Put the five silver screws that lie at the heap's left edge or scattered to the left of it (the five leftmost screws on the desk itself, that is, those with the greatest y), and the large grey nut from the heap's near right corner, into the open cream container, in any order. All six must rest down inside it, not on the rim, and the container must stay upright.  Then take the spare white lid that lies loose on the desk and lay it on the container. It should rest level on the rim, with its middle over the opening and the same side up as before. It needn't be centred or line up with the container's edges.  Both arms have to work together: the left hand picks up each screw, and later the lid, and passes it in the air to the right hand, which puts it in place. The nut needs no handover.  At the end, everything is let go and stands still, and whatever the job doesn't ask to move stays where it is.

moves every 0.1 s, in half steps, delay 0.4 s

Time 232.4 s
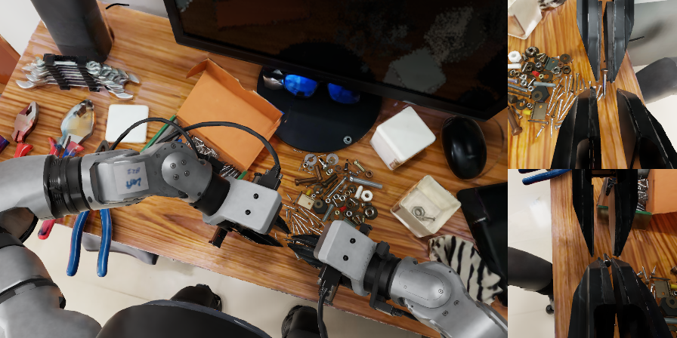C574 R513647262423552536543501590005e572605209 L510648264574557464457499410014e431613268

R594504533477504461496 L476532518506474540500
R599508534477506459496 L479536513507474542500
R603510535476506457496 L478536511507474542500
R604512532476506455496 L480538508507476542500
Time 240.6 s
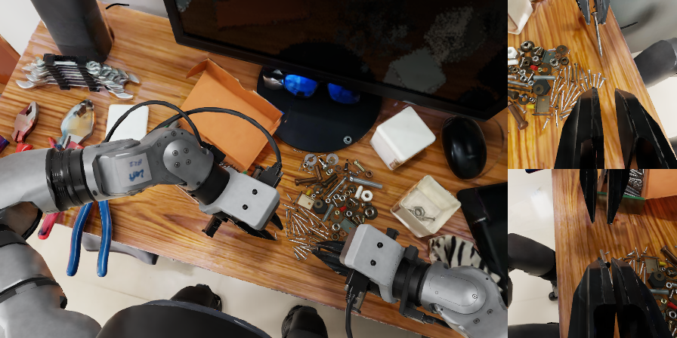C574 R521644261426558534542501591005e572601205 L508649265566563458445503417012e434613269

R607506534477508455496 L494530514527546521500
R607504534477508455496 L494528514528546523500
R606504532477508455496 L494528514528544523500
R606504530479506454496 L494528514528544523500
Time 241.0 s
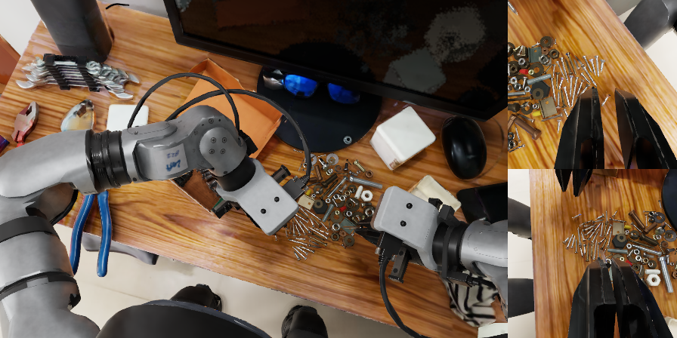C574 R535642267440576525540501592005e573599211 L509653267545576453423506437012e444612274

R589502524484506463496 L493526513527542519500
R573500519489506470496 L493524511524540518500
R545496511495504483496 L494514508516524512500
R525494507499502490496 L496506508508510506500
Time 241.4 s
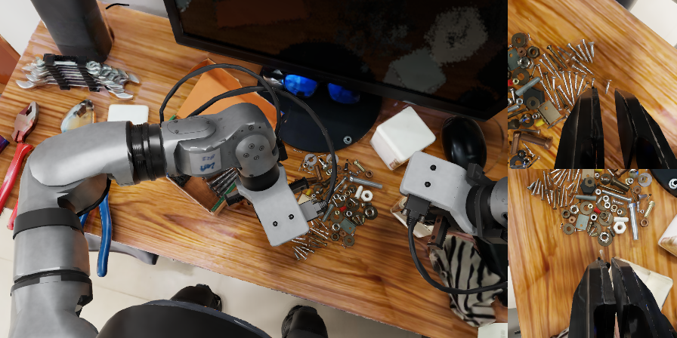C574 R550643273462591514540502592005e572599221 L509658268521588457407504463012e453611277

R513492507 L498500507
R507490508 L500498506
R505490509 L499498504
R504490507
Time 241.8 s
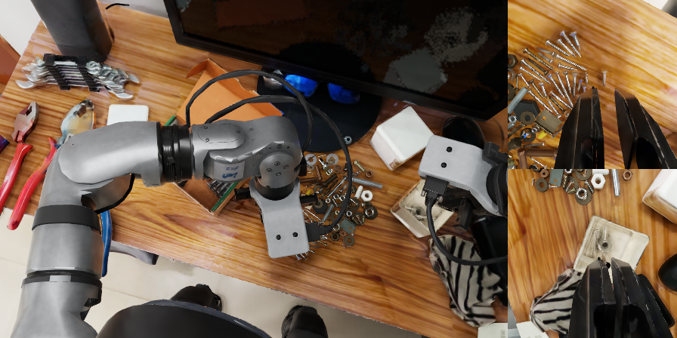C574 R561644275477597507542504591005e570599226 L508662269505593465401500484012e459611277

R505488509
R505490509
R507490508
R504490507
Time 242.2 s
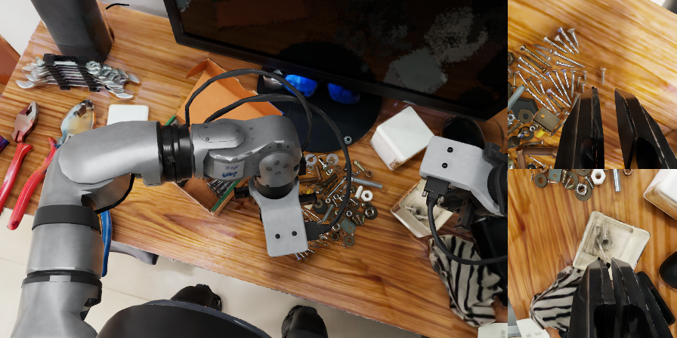C574 R561644275477597507542504591005e570599226 L508662269505593465401499484012e459611277

R504490507
R506490506
R507490508
R508508512 L501512497
R509526516 L502526493
R510550513 L501532491
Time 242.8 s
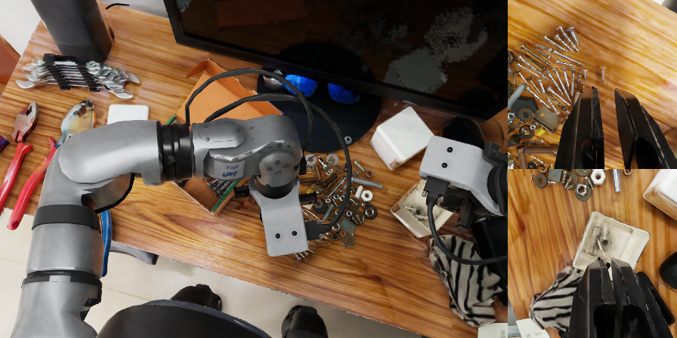C574 R561644275477597507542504591005e570599227 L508661270505594465401499484012e459611277

R510560512 L500530494
R509552510 L499524498e506500500
R507538510506502498496 L499522498e506498500
R509516510506502498496 L497518497
R509502510 L497512490
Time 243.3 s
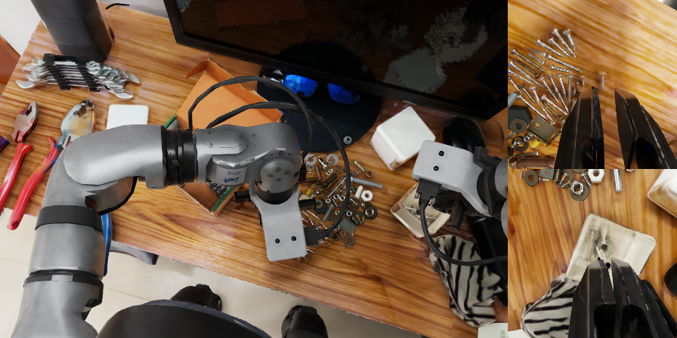C574 R561654276477597506542504591005e570603227 L508665268504594466401499484012e460612277

R509494510503502497514 L498508492498502501488
R507494508503502497507 L498508492498500501488
R506494506 L496508493
R507492508 L496506493
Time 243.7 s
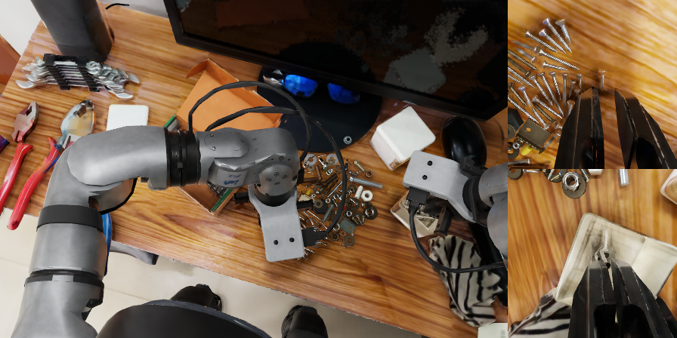C574 R561659276476597507541504591005e569606227 L507668269504594467401499485012e460612277

R509492508 L496506493
R506492506 L496508493
R506492506 L498484494496498499500
R506492506 L500462494494496500500
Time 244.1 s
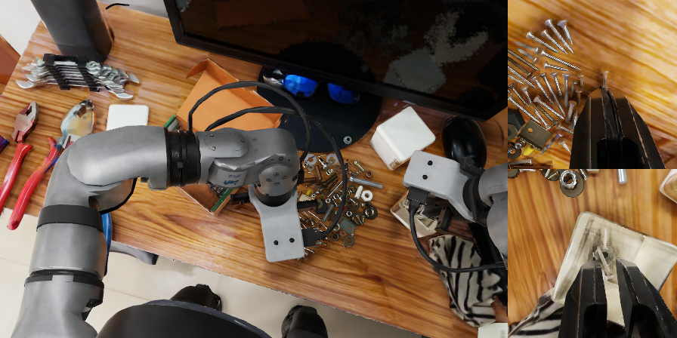C574 R561659276477597507542504591012e569606228 L508668269504594467401499485001e460612277

R506466506 L505450488485480492500
R506442506e502462499 L508452487478466484500
R485418500509502508500 L507462483473458481500
R461416489510502520500 L510468480473458479500
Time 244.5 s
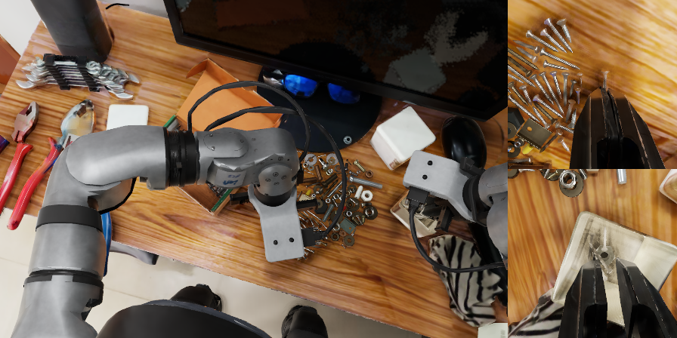C574 R561659276477597507542503591012e569605227 L507667269504594467401499484001e459612277

R428446476515500533500 L511470482473458479500
R407466477521500542500 L510470484473458479500
R395480474525500547505 L510472484473458479500
R392476477527500546505 L509472482473458479500
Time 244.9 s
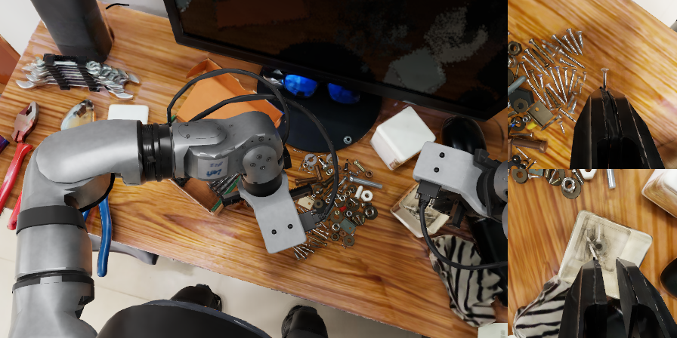C574 R561650276476597510543501590012e570601226 L507660268518590460406503465000e453610277

R391474480529498547506 L510470484473456479500
R391474480529498547500 L510470484473456479500
R393474479529498547505 L508470485473458479500
R395472478531500547500 L508470485474458479500
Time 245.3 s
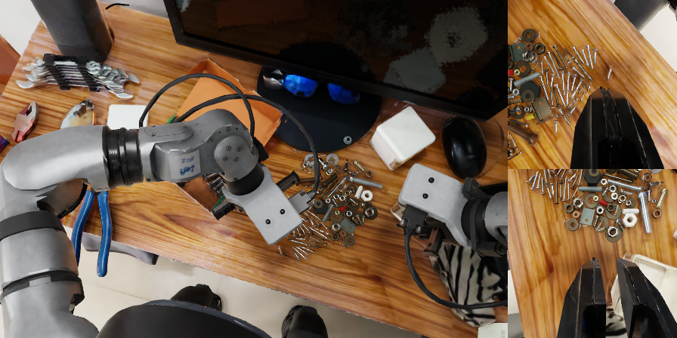C574 R547648269455588518544505590014e572599216 L508656266540580455420506441000e445611275

R401480485528500542500 L508470487477462480500
R403486491525500538500e500556487 L507474487478464482500
R426500504515500522500e499566504 L505482490484478488500
R452508515510500505500 L504490492492490494500
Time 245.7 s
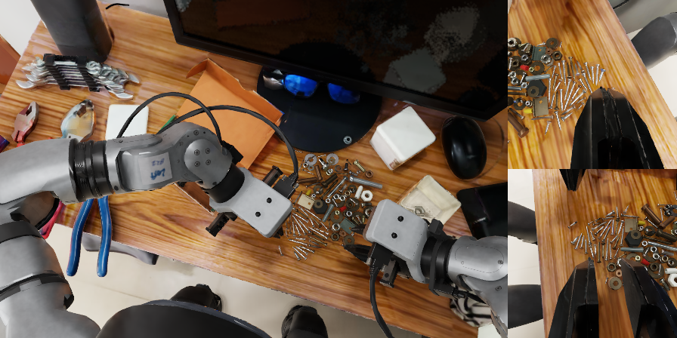C574 R526647262431566530543505590020e572600208 L509651265563566458443503418000e436612271

R483508518507500496500 L503494495
R495508506 L501498496
R503504501 L500498494
L499498496
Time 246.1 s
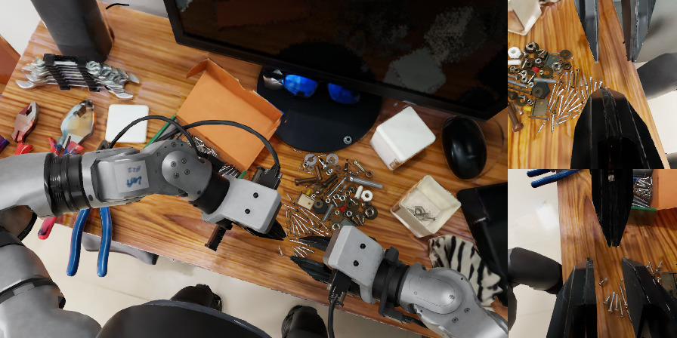C574 R512646261421549535543504590021e572607206 L510649264573557464456499410000e432613268

L499498496
L499500496e499510496
L499500496
hold
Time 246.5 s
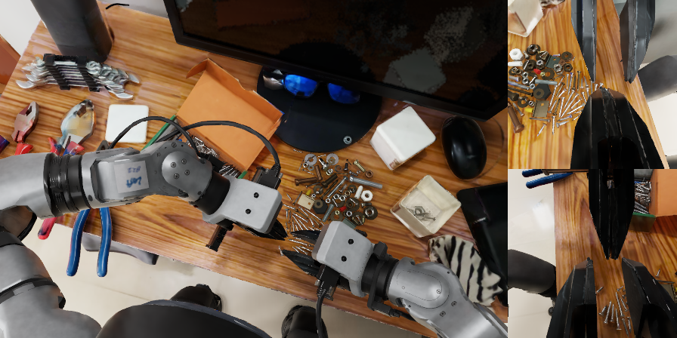C574 R511647262421550536543502590021e572610208 L510648264574557464456499410000e432613268

hold
L501500496
L501500496
hold
hold
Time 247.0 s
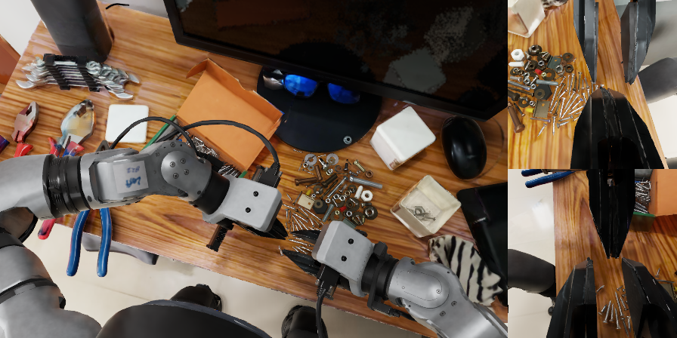C574 R511647262421550536543502590021e572610208 L510648264574556464457499409000e432614268

hold
hold
R518496492 L499510498509516508514
R536490482 L498520501517530516508
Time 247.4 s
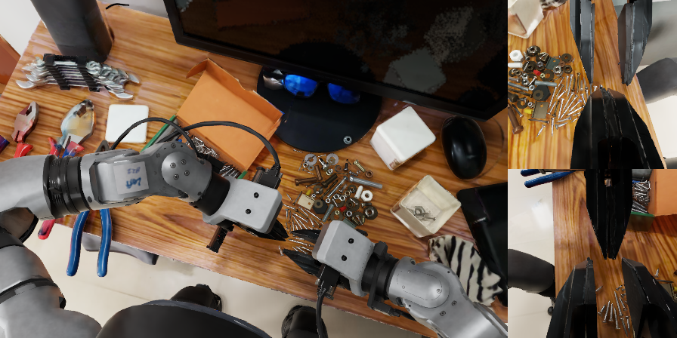C574 R511647262421550536543502590021e572608207 L510648263574556464457499410000e433614269

R553478475 L498530507526540523506
R559468473 L492536509527540527500
R548468481506500505500 L492538509527542527500
R534468489506500506500 L490538509527540527500
R515476500506500506500 L493536511529542526500
R505486503 L493534511529542526500
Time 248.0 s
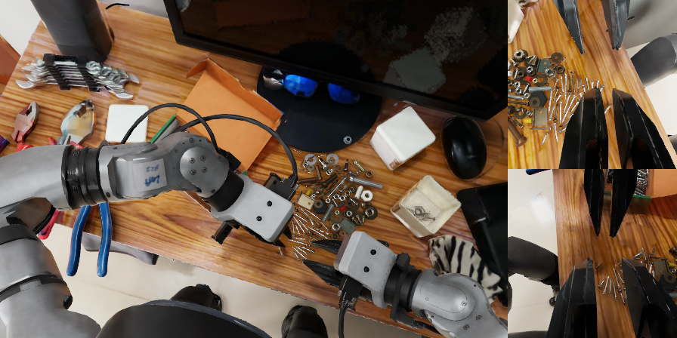C574 R519647258423553536544503590021e572603204 L511650263562566457440504420008e438613271

R499492504 L493534511529544525500
R501496502 L492532513529542525500e551500509
R501496502 L493530513528540523500
R501496502 L494526514527536521500
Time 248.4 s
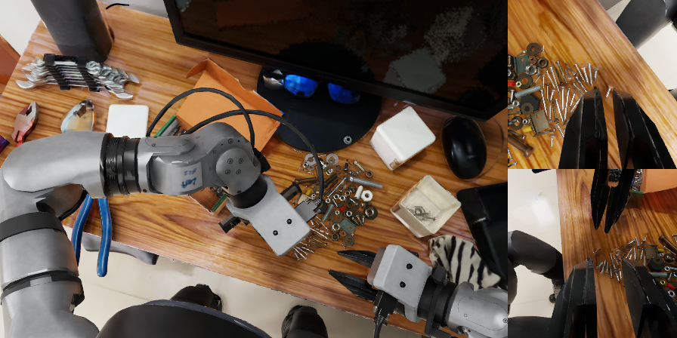C574 R525643256422551537543501590021e571594201 L511656263535583456418505443009e448612276

L494516514519522513500
L495508512511508507500
L497502509
L500500506
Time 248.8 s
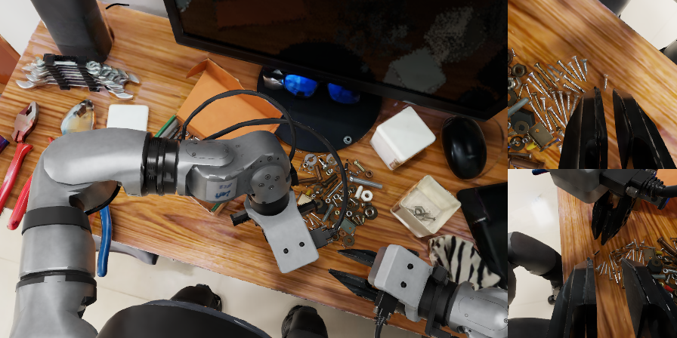C574 R525643256422551537543501590021e571594201 L510661263513592463406500467009e456611277

L499500504
L500498506
L501498504
L501498504
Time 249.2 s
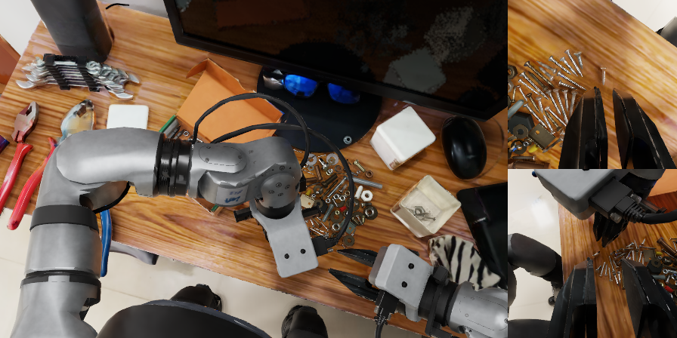C574 R525643256422550537544501590021e571594201 L509662264509594466404499471009e458611277

L501498504
L501498504
L501498504
hold
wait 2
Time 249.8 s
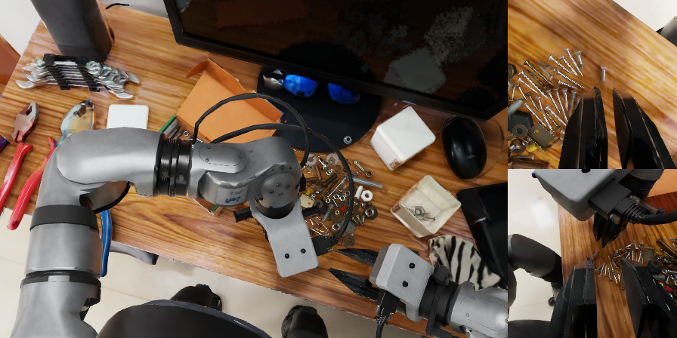C574 R525643256422550537544501590021e571594201 L509662264509594466404499471009e458611277

L501510496500502500506
L503522489500504500506
L503526489
L502526493
L501522497
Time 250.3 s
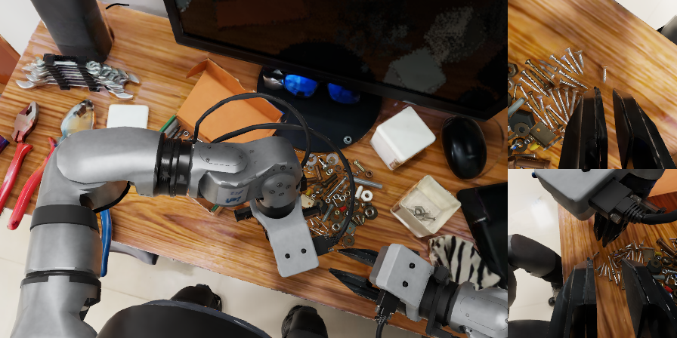C574 R525643256422550537544501590021e571594201 L509663264509594467404499471011e459611277

L500520500
L498516501
L496514499
L497508497500500500486
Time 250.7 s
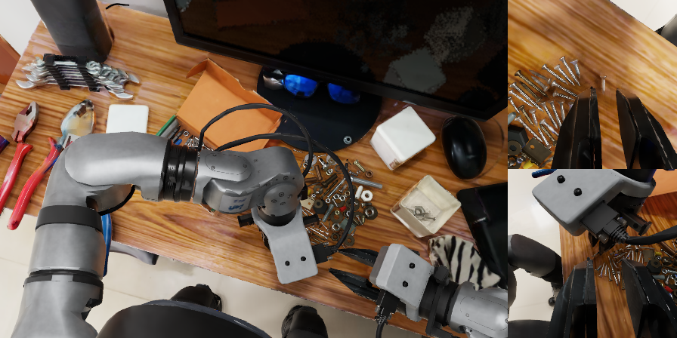C574 R525643256422550537544501590021e571594201 L510667262508594467404498473014e460613277

L497506499500500500486
L493506498
L495506497
L495506497
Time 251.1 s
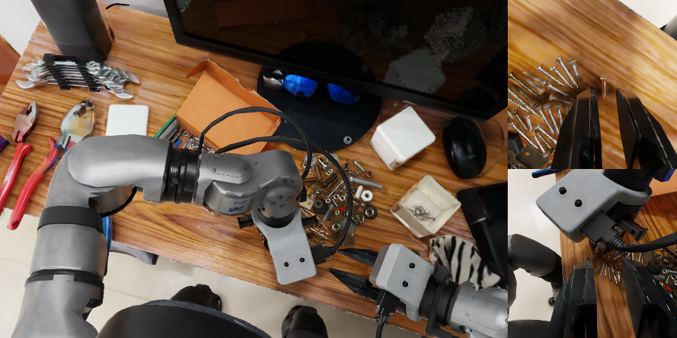C574 R525643256422550537544501590021e571594201 L510668262509594467404500473004e460614277

L495506497
L495506497
L495506497
L495506497
L495506497
L495506497
L495506497
L495506497
L495506497
L495506497
L495506497
L495506497
L495506497
L495506497
L495506497499498503514
L495506497499498503511
L495506497497498503507
L491506497
L491506497
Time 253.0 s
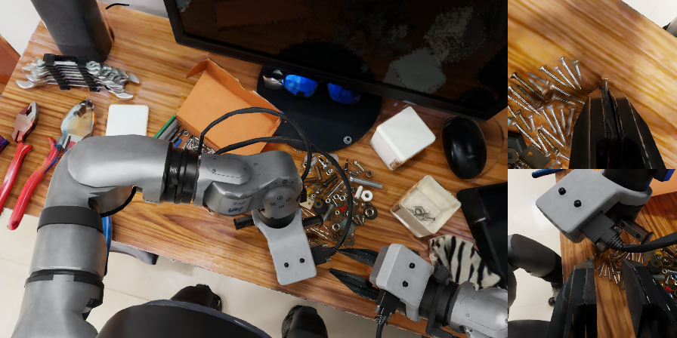C574 R525643256422550537544501590021e571594201 L510668262509594468404500473003e460614277

L491506497
R511496495 L492504496506500506500
R524494488 L492504496516500510500
R528490489 L493502498524500511500
R523488493 L496502499524500511500
R513492496 L497500499524498509500
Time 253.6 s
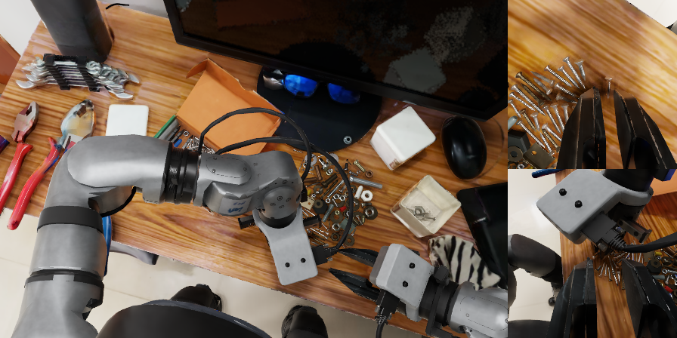C574 R525643256422550537544501590021e571594201 L511668262510594468404501473010e460613277

R506496498 L498500501524498509500
L496504499516498505500
L494508500507500502500
L494508500502500499489
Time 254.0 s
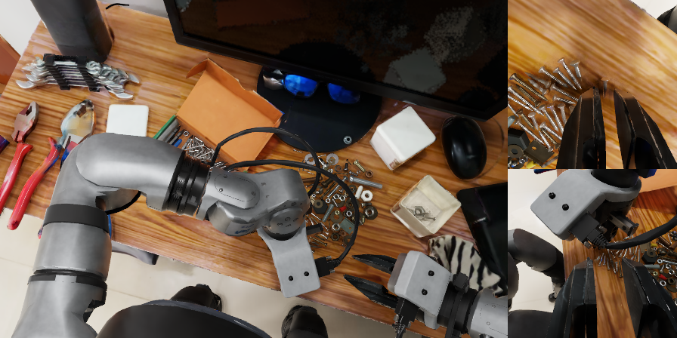C574 R529641254422551537543501590021e570589201 L510668262505598481404499473010e463611277

L496508499501500502489
L493508498
L496502499
L496502499
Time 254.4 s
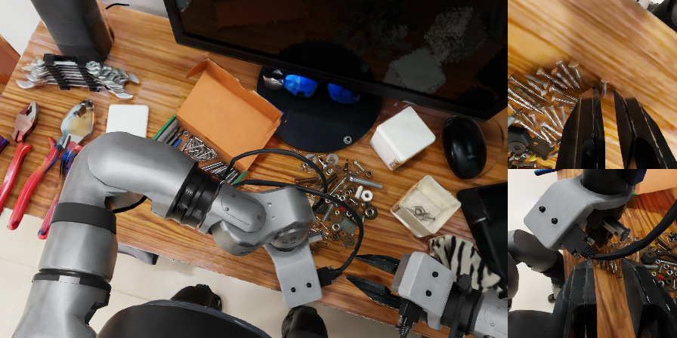C574 R530641254422550537543501590021e570589201 L510668262503599490404500473007e466610277

L496502499
L496502499
L496502499
L496502499
L496502499
L496502499
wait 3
L500478500497498499500
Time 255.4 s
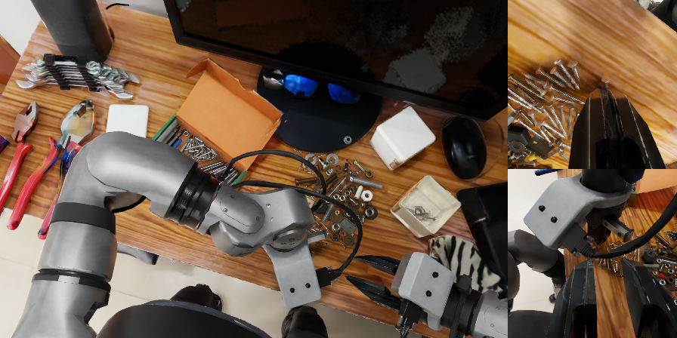C574 R530641254422550537544501590021e570589201 L510668262503599490404500473001e465610277

L503454501494496495500
L509444501484482484500
L516444499477472474500
L514454498471466469500
L516458497470466465500
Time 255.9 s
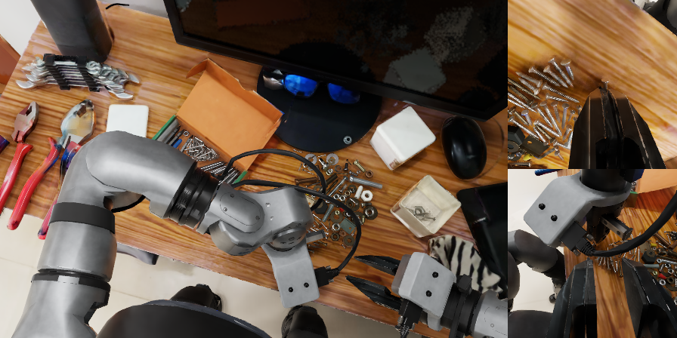C574 R530641254422550537544501590021e570589201 L508666263500599489404497471001e463610277

L516460499470466465500
L517460501472466465500
L517460501472466465500
L516460503472466465500
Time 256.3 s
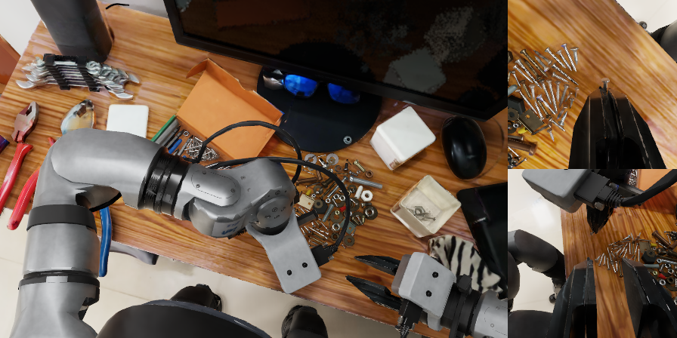C574 R530641254422550537544501590021e570589201 L508661262514596476411501455001e457610277

L516458503474466464500
L514456506474466464500
R474504512 L514456504474466464500
R449508524 L514456506475464466500
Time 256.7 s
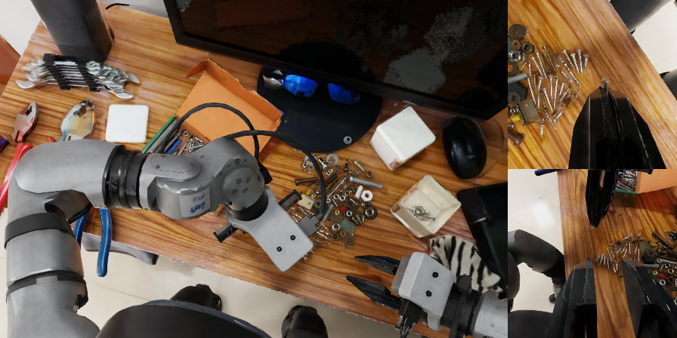C574 R530641254422550537544501590021e570589201 L508657262536586464425504434001e446615275

R420516533 L513456507477466467500
R409526537498498494500 L511458507478470469500e470526470
R425534528496498493500 L511466507489482478500e483520480
R448542514493498492500 L511472507500492485500
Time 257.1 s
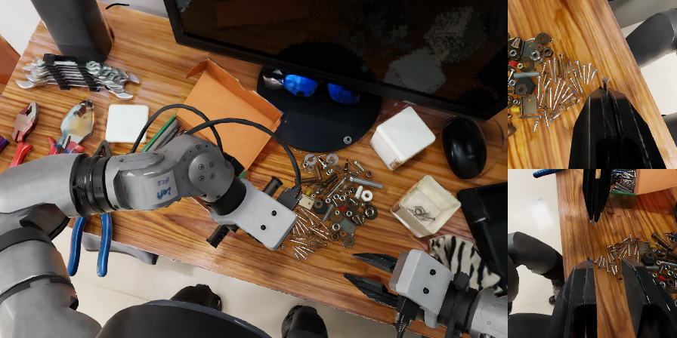C574 R527641255421549538545502589021e570592201 L509653262558571460442501418001e438619270

R478534505495500491500 L508480506504498492500
R492516500498498494500 L505488503503498495500
R499504498 L505490503
L505490503
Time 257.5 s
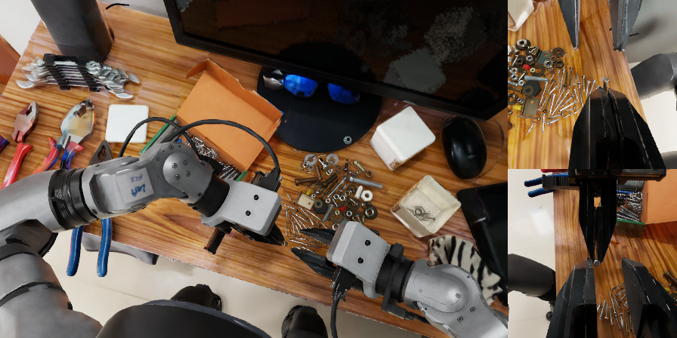C574 R512643262420547538544502590021e572607206 L509649262572558462456496411001e433623265

L505490503
L505490503
L505490503
L505490503
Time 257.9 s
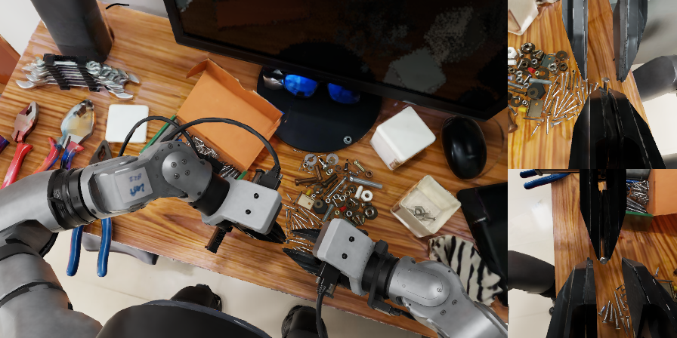C574 R511646262422550536544503590021e572610208 L510648263573557462456497410001e433623265

L503490503
L503490503
L503490501
L503492501
L503494501
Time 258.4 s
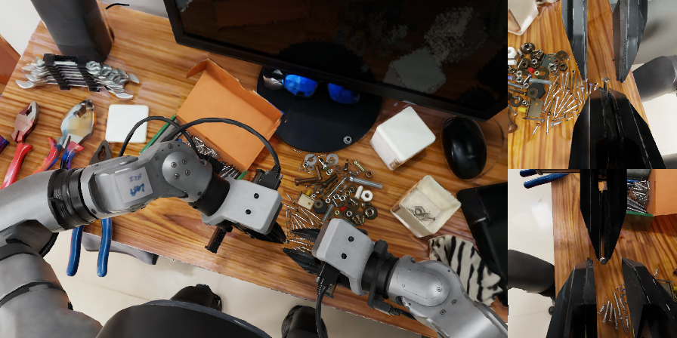C574 R511646262422550536543503590021e572610208 L510648263573557462456497410001e433623265

L503494501
L503494501
L503494501
L503494501
L503494501
L503494501
L501494502
L503494501
L503494501
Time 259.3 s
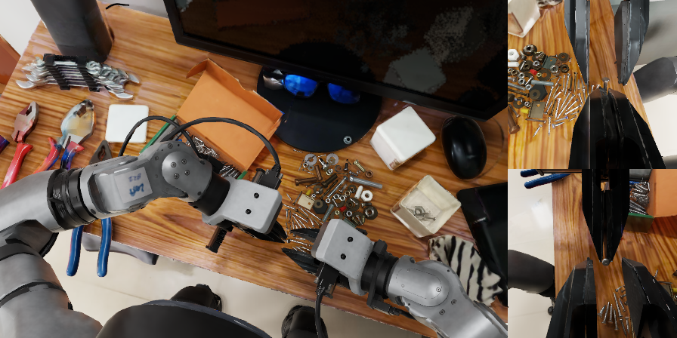C574 R511646263422550536543502590021e572610208 L510648263573557463456497410001e433623265

L501496502
L501496502
L501496502
L501496502
R498502501500500500492 L501496502
R496504501500500500492 L503496501
R498504501500500500482 L500496500
R499504498500502500485
R501504497 L502496499
R501504497 L502496499
R501504497 L503496501
R501504497 L503496501501500497514
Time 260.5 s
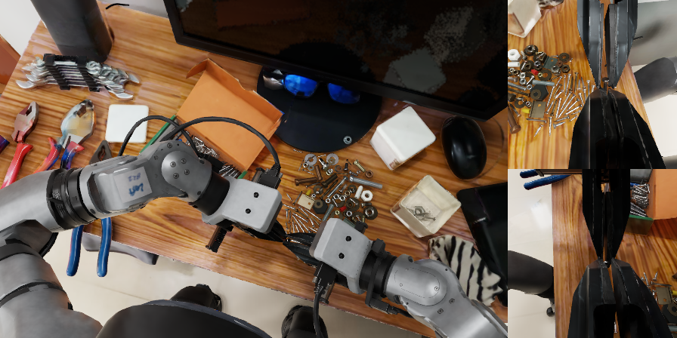C574 R510646263421550537543501590005e572611209 L510648263574557463457498410001e433623265

R501504497 L503496501501500497511
R501504497 L502496499501500497507
R501504497
L503496501
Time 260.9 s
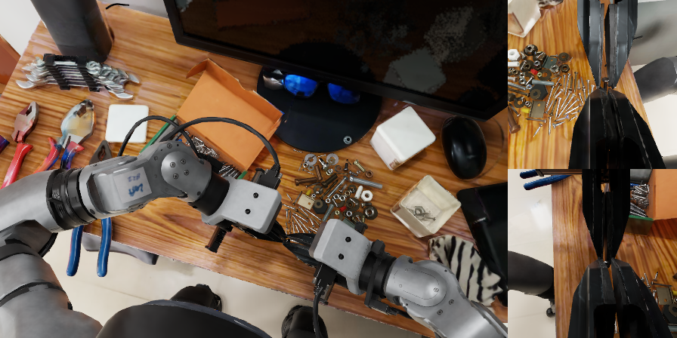C574 R510646263421550537543501590005e572611209 L510648263574557463457498410004e433623265

L503496501
R521492493497500497496 L477496513503498501500
R540482487 L454498527503494503500
R566480504493500483496 L420500546503484510515
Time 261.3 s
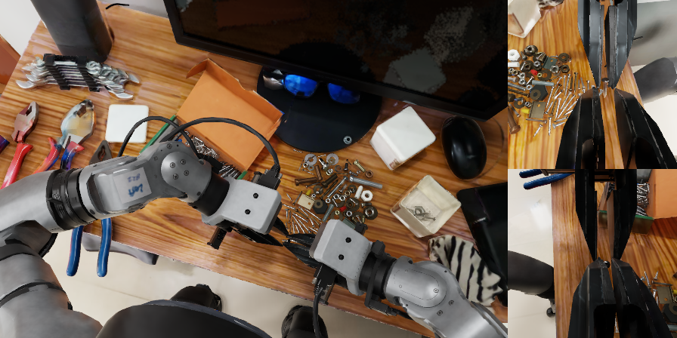C574 R510646263422550537543502590005e572610208 L510648263574557463457498410011e432623265

R577484526488500474496 L401500560502476512515
R589494537482502464496 L386498571503470516521
R595504535477504461496 L385496576503468516514
R601508535476504457496 L383496576505466517520
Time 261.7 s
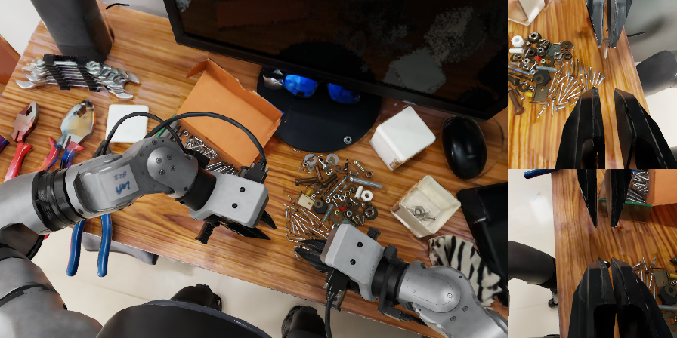C574 R515646261424554535543502590005e572606207 L504648266573559466460497408014e428620263

R605512534476506457496 L382498579505466517514
R607512534476506455496 L380498579505466517520e486474475
R607512534477506455496 L377498582505466517514e493490485
R605510534478506457496 L377502591509464522518
